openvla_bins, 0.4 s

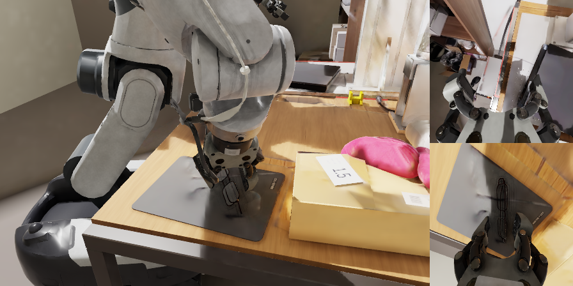R 20 63 531, -4 61 79, 98 -12 14, 51. L 276 -493 1214, 82 52 24, -6 49 -87, 121. Camera 325, -4 -89 -46

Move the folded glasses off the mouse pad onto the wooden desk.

127 134 131 128 127 129 105 128 128 128 128 128 128 255
